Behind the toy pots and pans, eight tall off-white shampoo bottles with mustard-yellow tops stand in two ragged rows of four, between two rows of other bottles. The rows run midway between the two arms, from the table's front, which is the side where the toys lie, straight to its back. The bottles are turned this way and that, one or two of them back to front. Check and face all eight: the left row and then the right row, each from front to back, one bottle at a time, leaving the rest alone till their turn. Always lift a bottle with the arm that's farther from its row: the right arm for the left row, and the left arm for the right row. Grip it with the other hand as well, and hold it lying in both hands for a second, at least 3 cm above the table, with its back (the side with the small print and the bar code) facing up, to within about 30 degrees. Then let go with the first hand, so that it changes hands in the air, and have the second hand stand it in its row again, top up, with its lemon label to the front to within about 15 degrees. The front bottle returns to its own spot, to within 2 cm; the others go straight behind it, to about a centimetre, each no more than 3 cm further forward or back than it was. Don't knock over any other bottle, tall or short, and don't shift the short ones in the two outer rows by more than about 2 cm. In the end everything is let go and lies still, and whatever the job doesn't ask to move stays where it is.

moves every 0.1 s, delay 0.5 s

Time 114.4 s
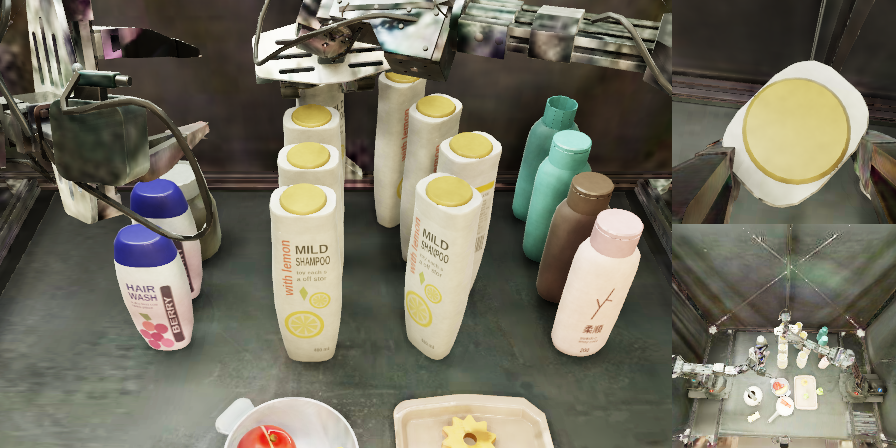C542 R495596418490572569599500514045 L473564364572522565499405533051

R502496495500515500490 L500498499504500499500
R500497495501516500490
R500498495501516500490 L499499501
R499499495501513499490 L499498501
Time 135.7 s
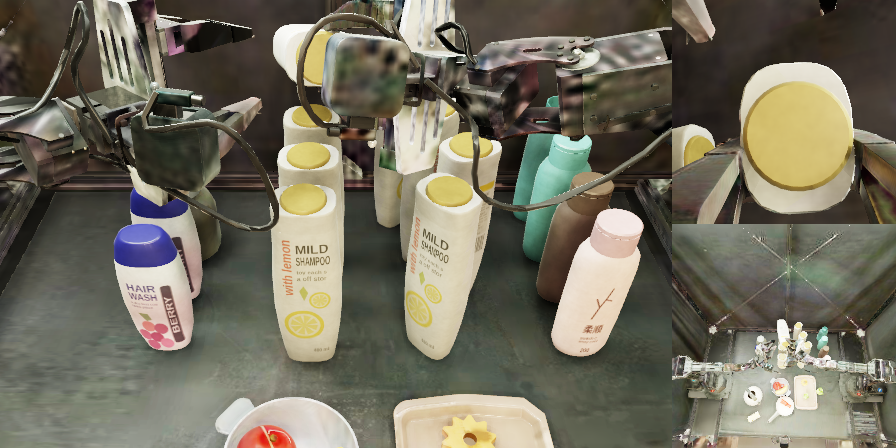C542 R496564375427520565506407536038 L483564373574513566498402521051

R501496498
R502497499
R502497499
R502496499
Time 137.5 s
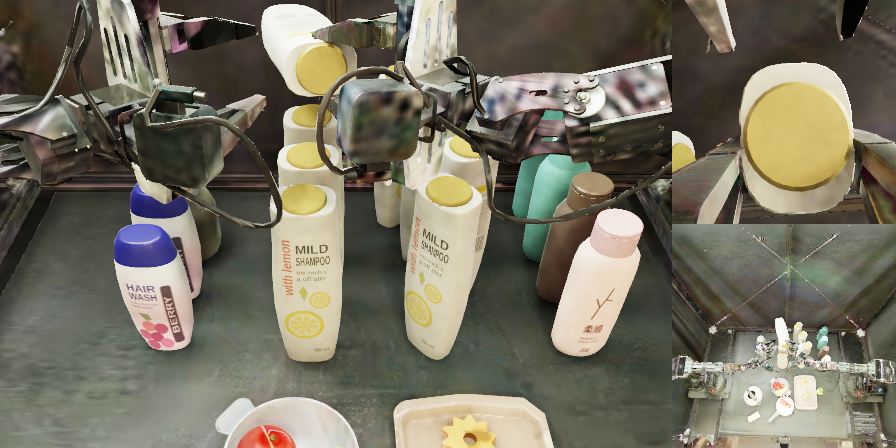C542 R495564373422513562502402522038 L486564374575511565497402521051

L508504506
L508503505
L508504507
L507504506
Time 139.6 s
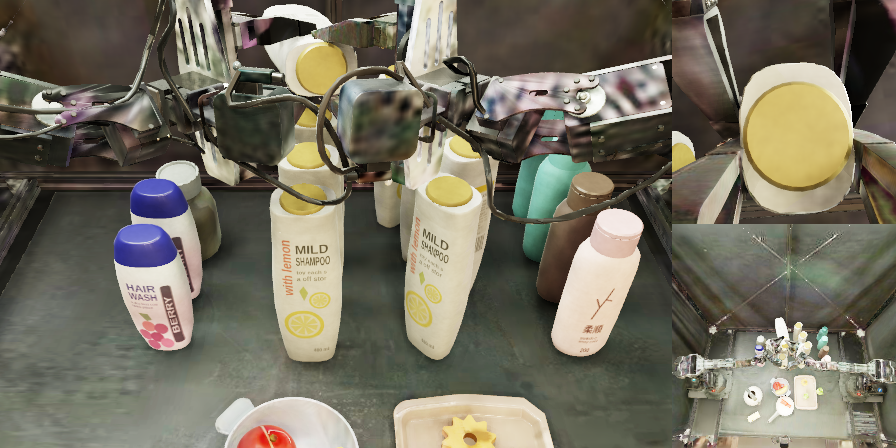C542 R495564373422513562502402522038 L496565380576511564495403522039

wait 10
R499500499500500500516
R500500499500500500516
R500500500500500500514
L502497498
R500502500 L503496496
L502497497
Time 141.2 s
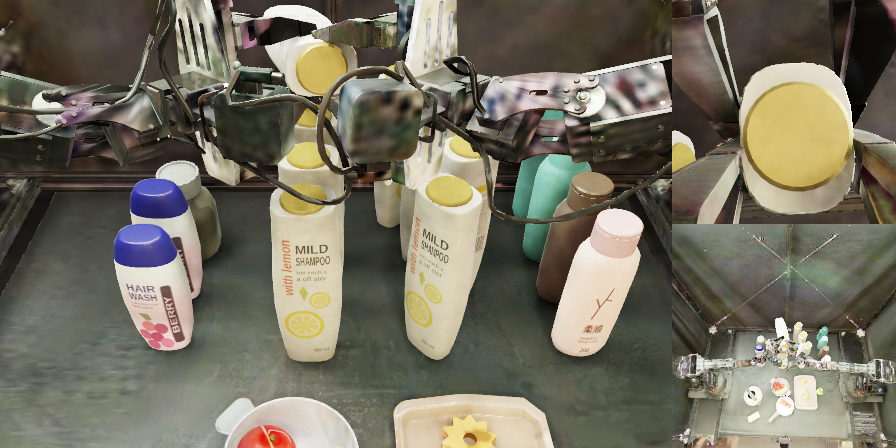C542 R495564373422513562502402522038 L496565380576511564495403522039

L502497498
R502503500 L502497498
R506506500 L502497498
R516505500 L496501496496498501490
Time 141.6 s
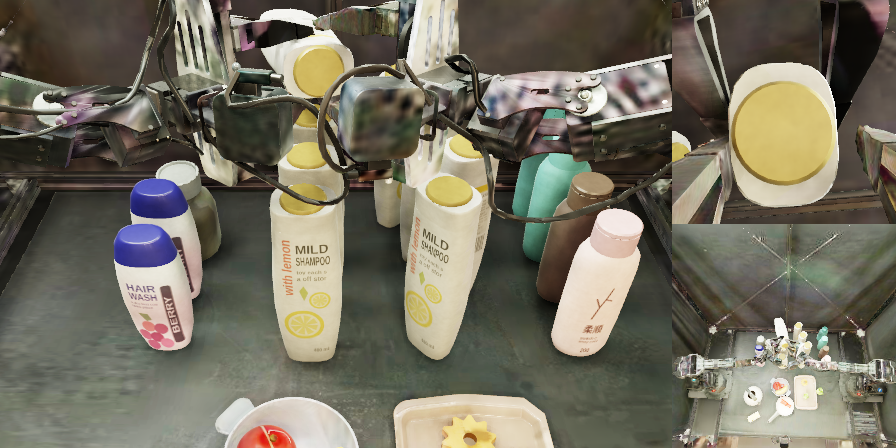C542 R496563373422512562502402521052 L495566381576512564496403522039

R525504501 L490506496491496502490
R533502495 L487500499486494502490
R539501492 L487494503483494501490
R528503493 L491490502487496499490
R526504491500503500500 L493487506486496497490
R527507487501504500500 L493483511484495497490
R528509485501506501500 L493477516481495495490
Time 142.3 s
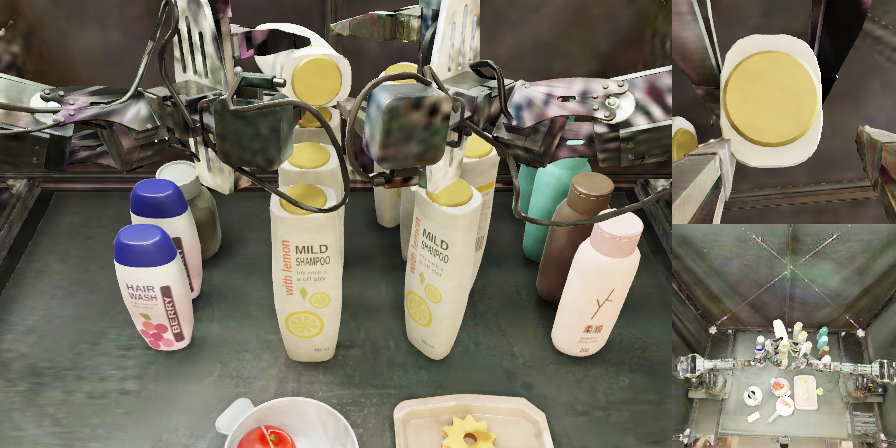C542 R502563371422512561502402521052 L493569380572520566499405530039

R527510485502507501500 L493474519479495493490
R525512487503508501500 L495474521479496491490
R523513487503509501500 L496473521480496490490
R521514487503510502500 L498474522480497489490
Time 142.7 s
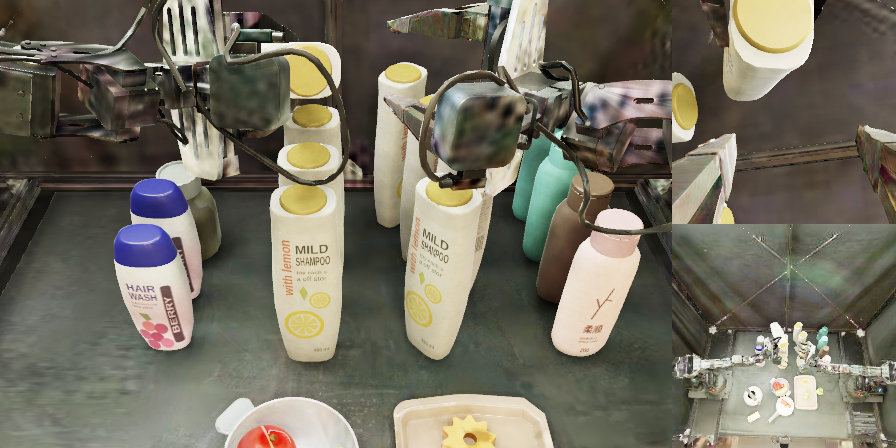C542 R512562369423510563504402521052 L491568381569530566499410543039

R519514487503510503500 L500476523479498488490
R518516487503510502500 L501482526479499489490
R517517488503511502500 L501486527479499489490
R516517487504511501500 L501492527479500488490
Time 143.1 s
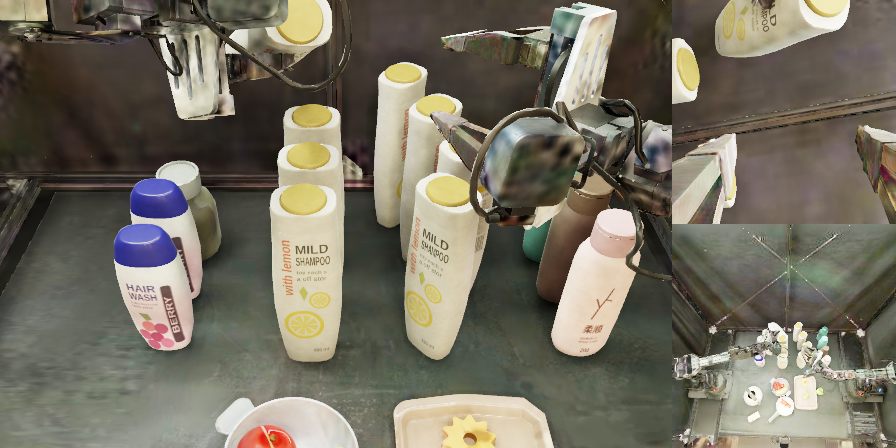C542 R522563363429505570509402517052 L489561388566544561491424564039

R516517487504510501500 L502497528478501488490
R515516487504510501500 L502504529479503487490
R514515488504510502500 L502510531480504487490
R512514489504508501500 L504518528481504487490
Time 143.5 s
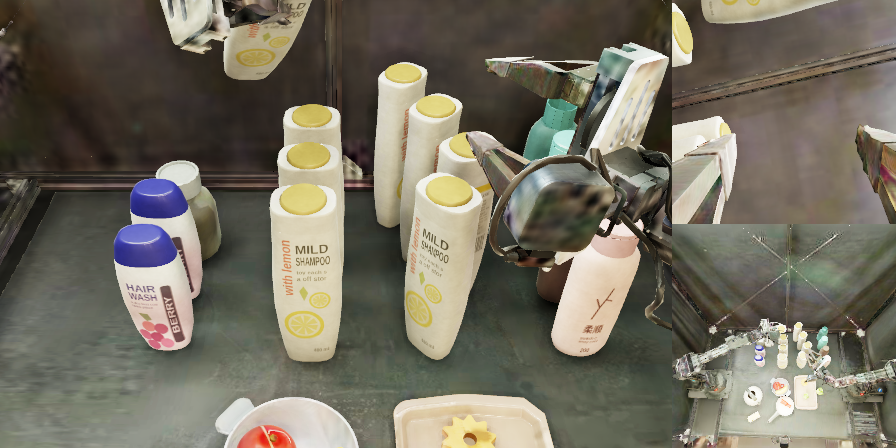C542 R529566358438499579517402512052 L488556396569551551484443580039

R510512491505507501500 L505523524482505487490
R508510494504505500500 L505518517486503490490
R506509496503504499500 L506521510487503491490
R504508496503503499500 L509527505488504492490
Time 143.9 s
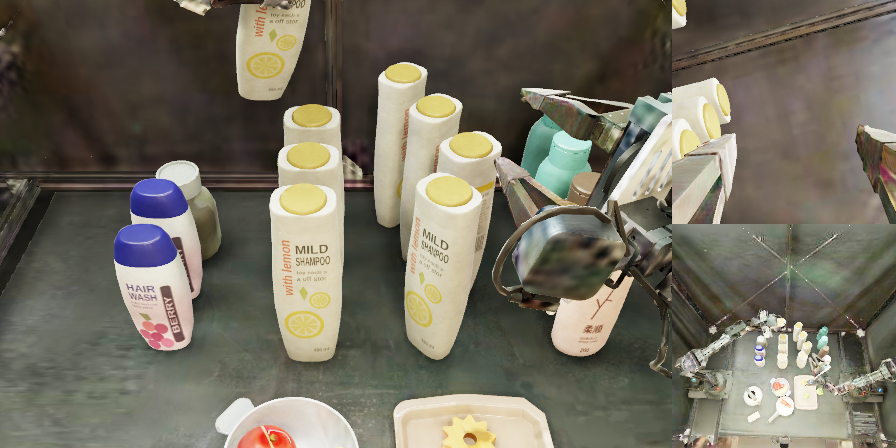C542 R534569353449494586522403506052 L488560405576555534484466592039

R503508496503503499500 L510533504487504492490
R502507497502502499500 L508536506489503493490
R501506498 L507536509491502494490
R499504499 L506535511492502495490
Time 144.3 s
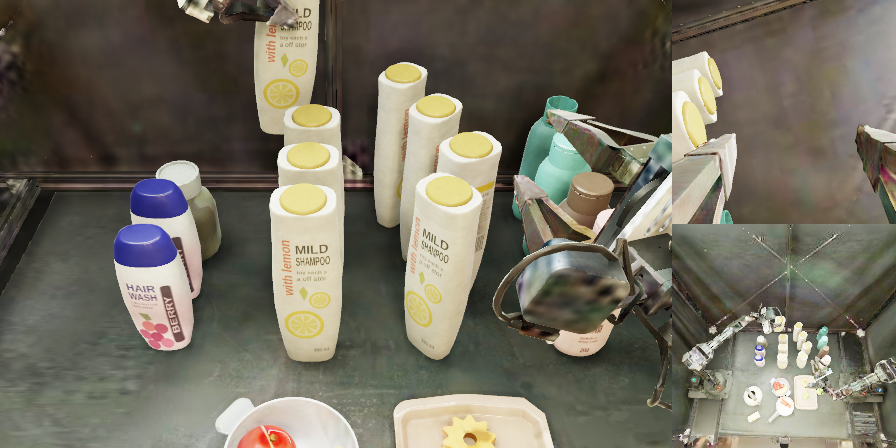C542 R537571351455490589525403502052 L490569411583553519488483598039

R499504499 L503526510494500496490
R499504499 L501521507496498497490
R499504499 L499518506498497497490
R499503500 L499518505498497498490
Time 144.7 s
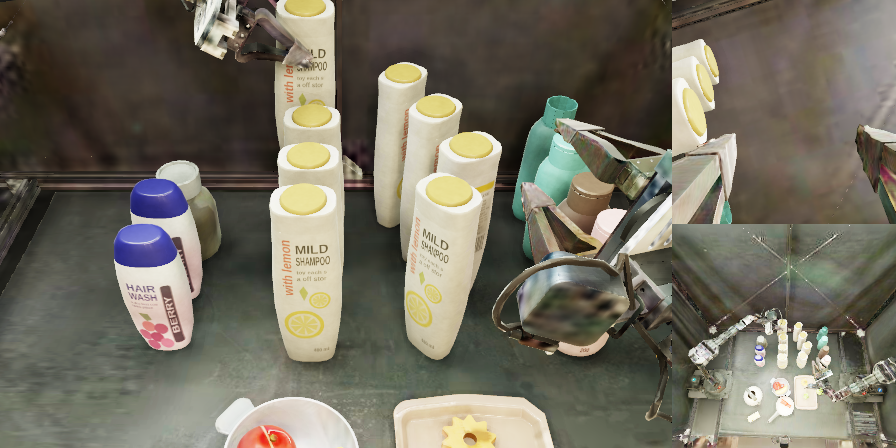C542 R538572350458489590525403500052 L494582410586550506496495600039

R499502500 L498514505498497498490
L498510505498497498490
L498508505498497497490
L497506505499497498490
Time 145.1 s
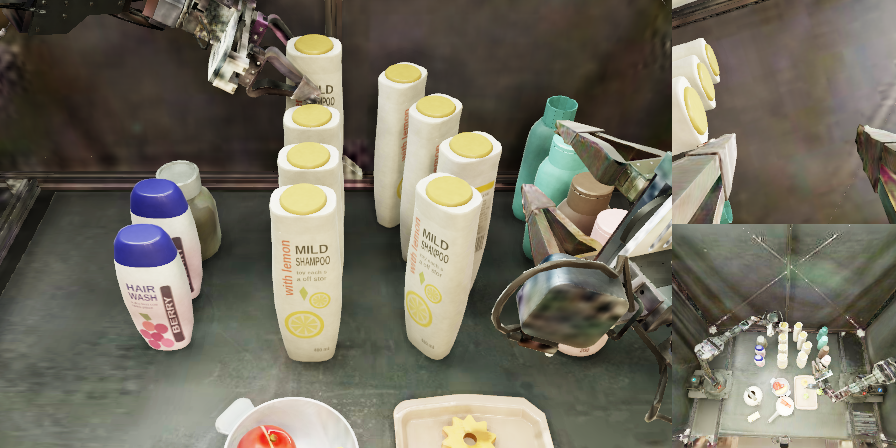C542 R538572350458489590525403500052 L496592411587549502499499600039

L497506506499496498490
L497505506499496498490
L497506505498496498490
L497503505499497498490
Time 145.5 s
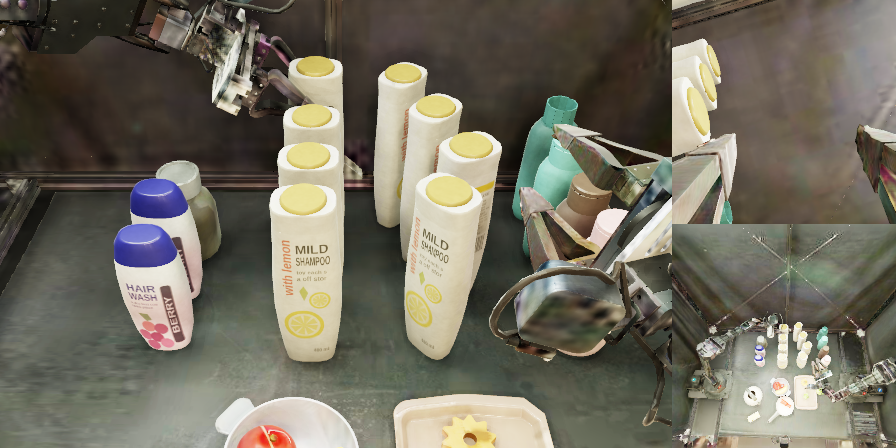C542 R538573350457488590524403499052 L496598411587549501500499600039

L498500505499497498490
L498498505499497498490
L497497505499497498490
L497497505499497498490
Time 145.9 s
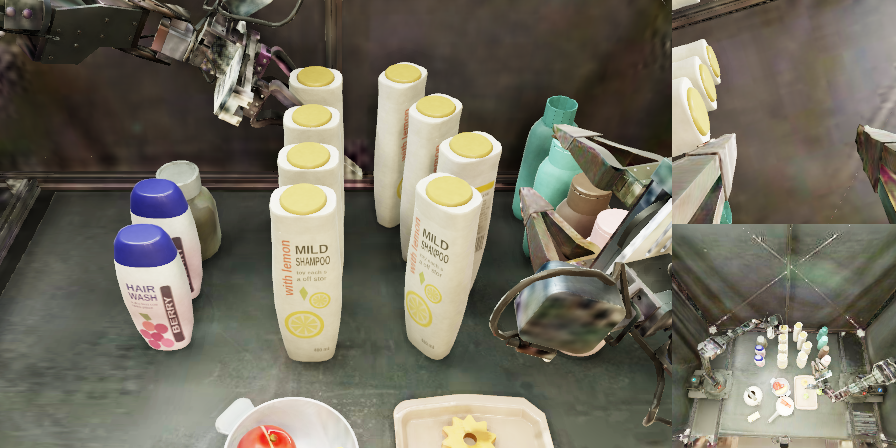C542 R538573350457488590524403499052 L496601412587549501499499600039

L497497505499497498490
L498498505499497498490
L498497503
L499498501
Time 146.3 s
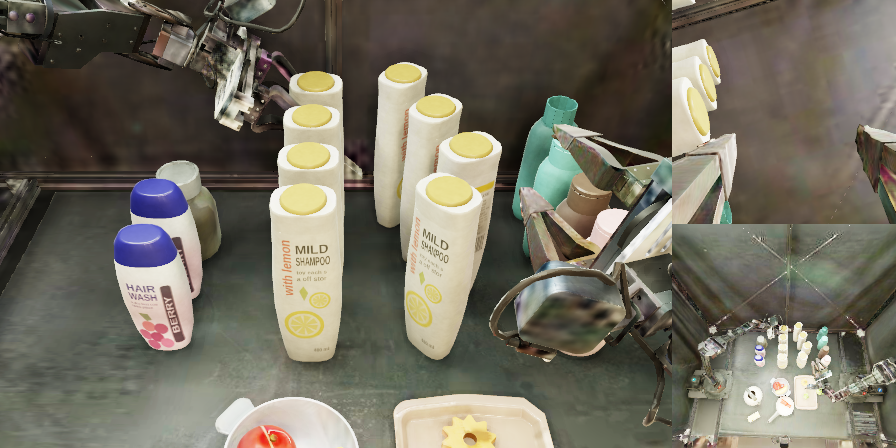C542 R538573350457488590524403499052 L496602412587549501499499600039

L500497500
L500497500
L500497500
L500497500
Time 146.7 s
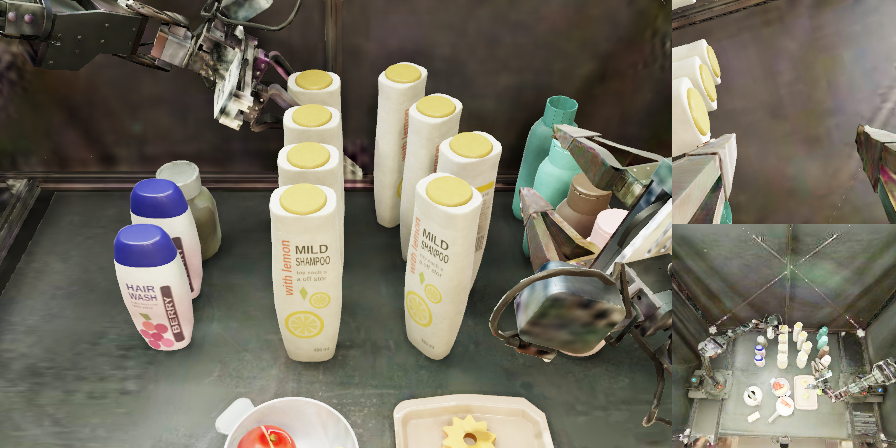C542 R538573350457488590524403499052 L495602413588548503496500600039

L500497500
L500497500
L500497500
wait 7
L500503500
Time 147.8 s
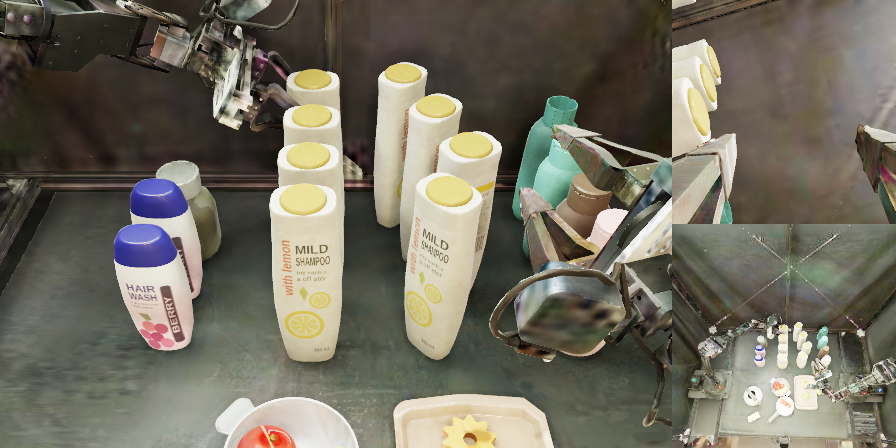C542 R538573350457488590524403499052 L495602413588548503496501600039

L500506500
L500506500
L500506500
L499506500
L499506500
L500505499500500501514
L500502499500500501508
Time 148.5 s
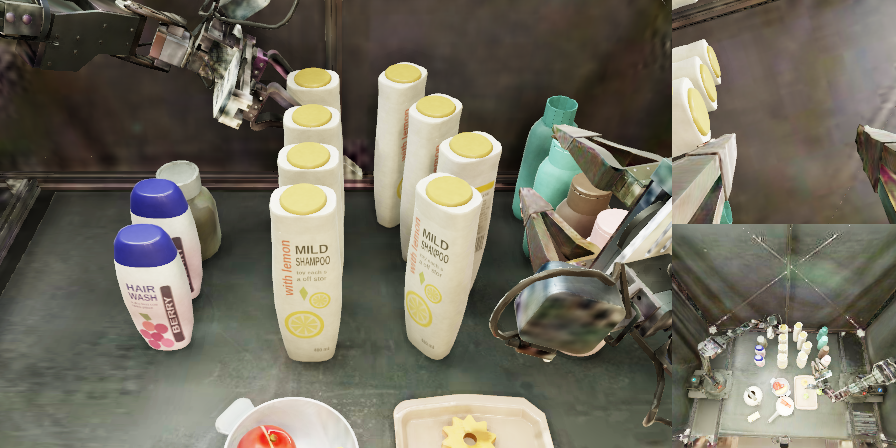C542 R538573350457488590524403499052 L495601413588547504496500600039

L498501499499500501506
L495500498
L489497499
L485495499
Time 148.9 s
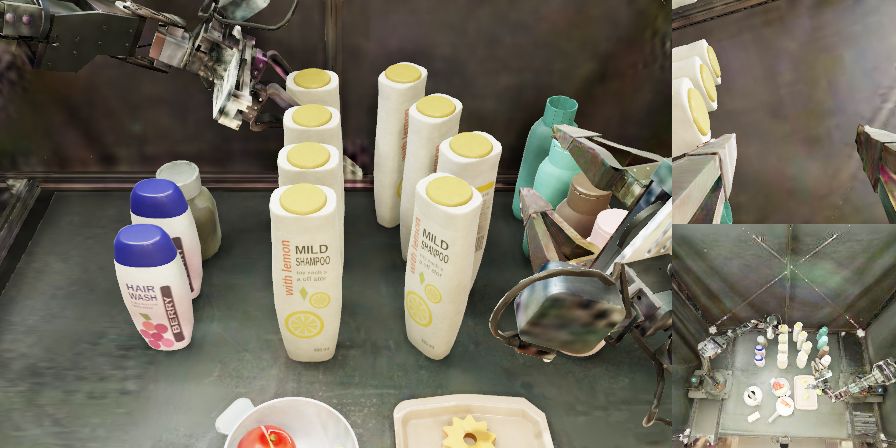C542 R538573350457488590524403499052 L495602413588547504496500600039

L480489499
L477486498
L467479488502501505505
L456474479504501509505
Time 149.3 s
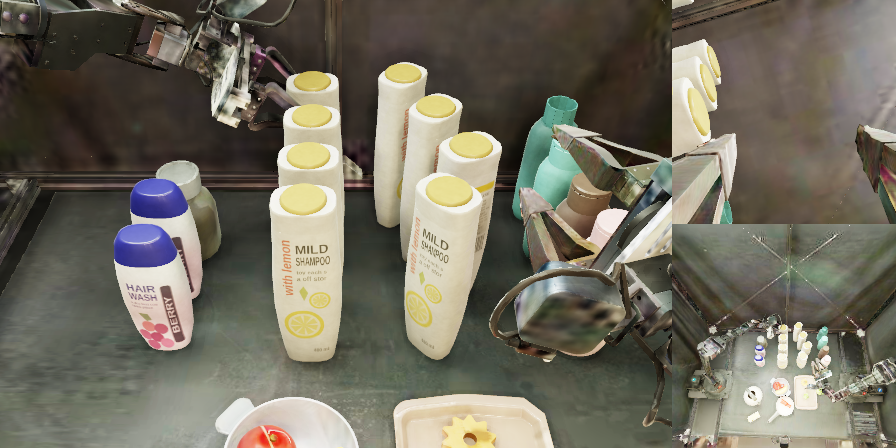C542 R538573350457488590524403499052 L494600413588547504496500600047

L466471470504505513500
L479473468503508515500
L501480468502511515500
L517483468503512514500
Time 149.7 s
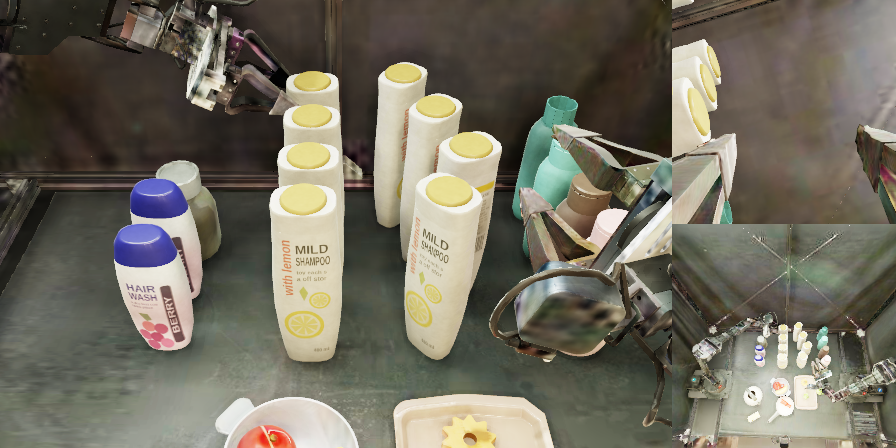C542 R538573350457488590524403499052 L486593412588548504496499600048

L522489472502511513500
L526493475502511512500
L530498477501510512500
L534502476501510513500
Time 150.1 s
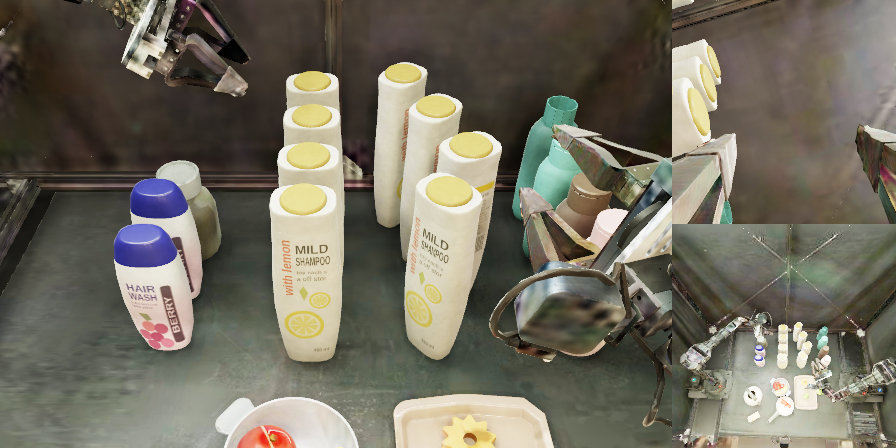C542 R538573350457488590524403499052 L477581402581559501502496600051

L526505482501508510500
L527509482501508510500
L529511481501507511500
L534512477501508512500
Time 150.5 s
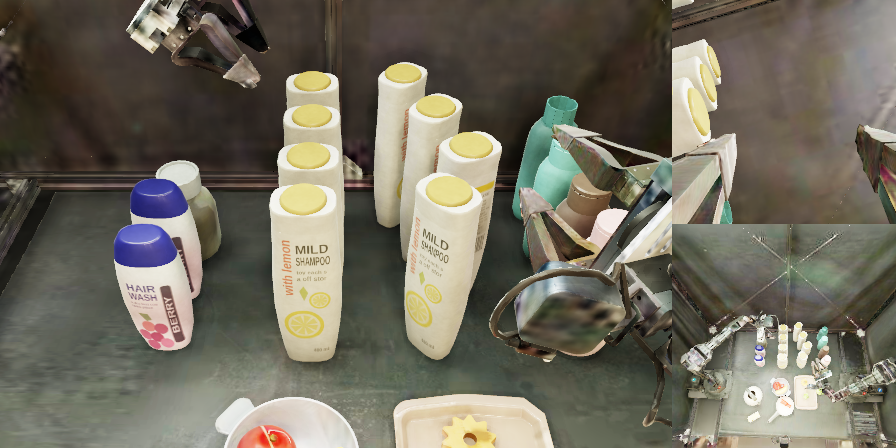C542 R538573350457488590524403499052 L485575392572569492516495599051

L528512480501507509500
L526514481501506508500
L526517483502505509500
L527519482502505509500
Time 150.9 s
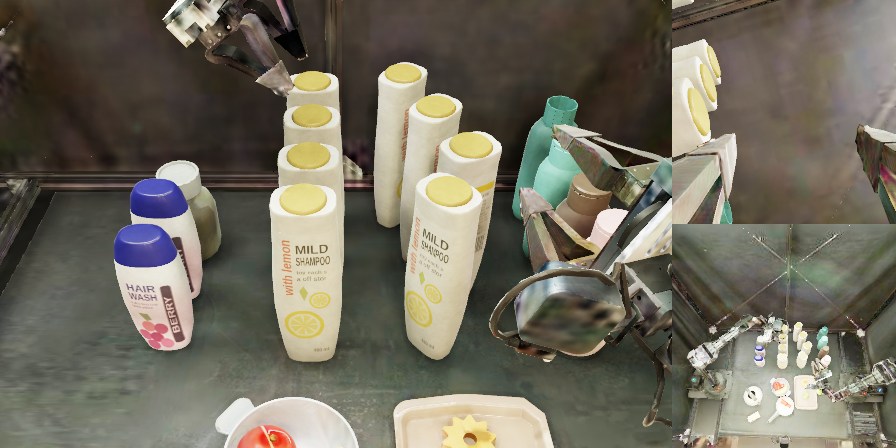C542 R538573350457488590524403499052 L493574385563576487525496597051

L525518481502506508500
L520517485501504506500
L515516491501502505500
L512515493501502504500
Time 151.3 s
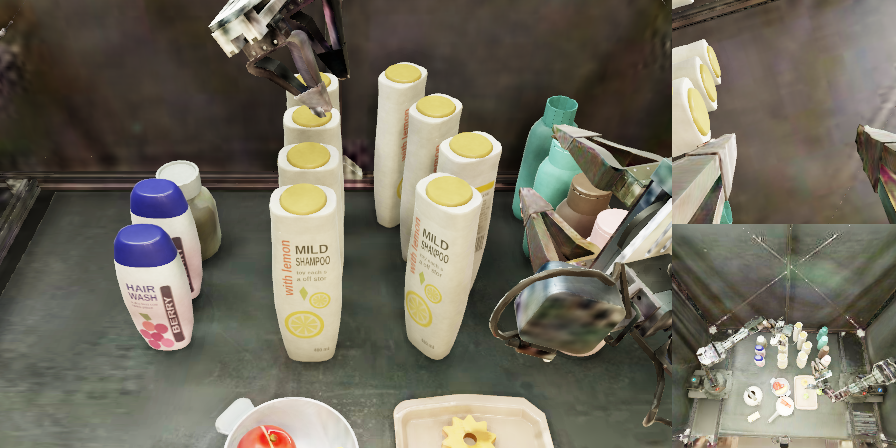C542 R538573350457488590524403499052 L502576378554582483533498594051

L511513494501502504500
L510513494501502504500
L510514494501501503500
L509513494501501503500
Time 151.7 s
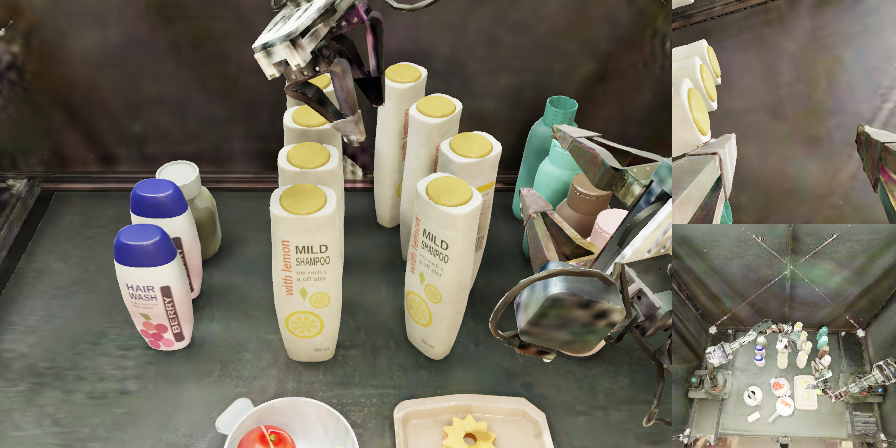C542 R538573350457488590524403499052 L508579373548585481538499592051

L509513495501501503500
L508511496501501503500
L506509497
L505508498
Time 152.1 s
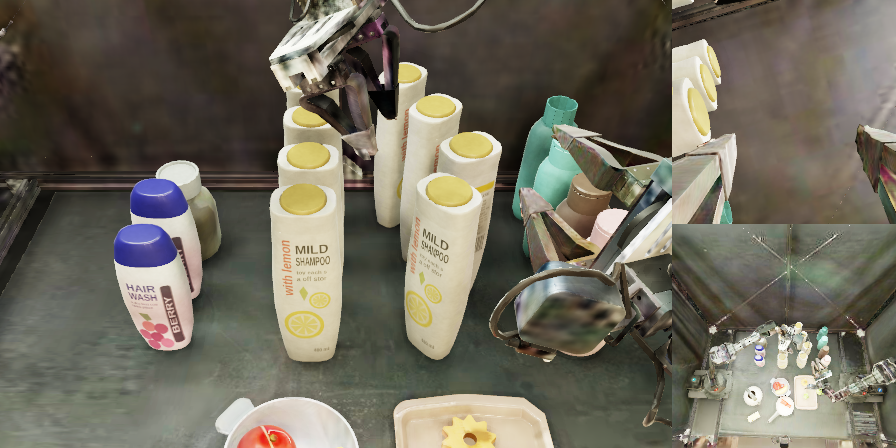C542 R538573350457488590524403499052 L511581370545587480541500591051

L504508500
L504508499
L504505499
L502502500
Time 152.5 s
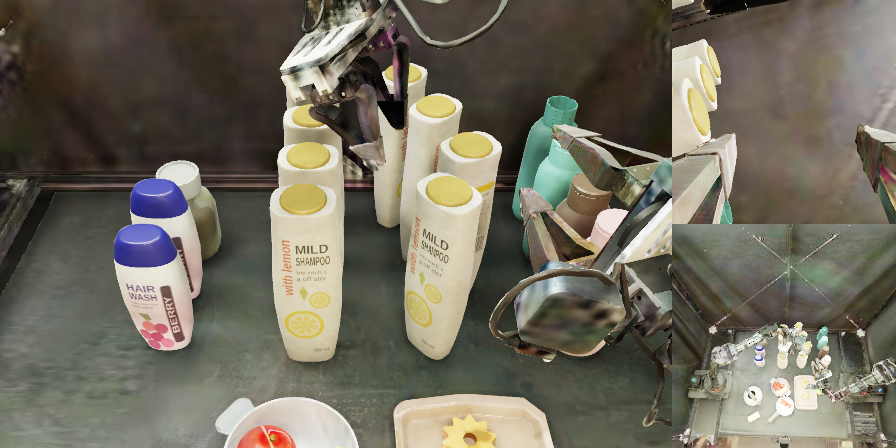C542 R538573350457488590524403499052 L512583369544588480542500591051

L501502500
hold
hold
hold
